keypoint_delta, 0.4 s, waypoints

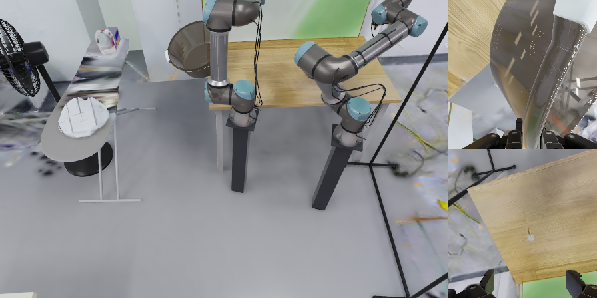R 812 879 1522, 14 86 49, -97 3 24, 87. L -103 1049 1888, -59 80 2, -51 -36 -78, 19. Camera 2027, 0 77 64, 100 0 0

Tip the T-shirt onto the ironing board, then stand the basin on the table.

L680558534494492501475484468
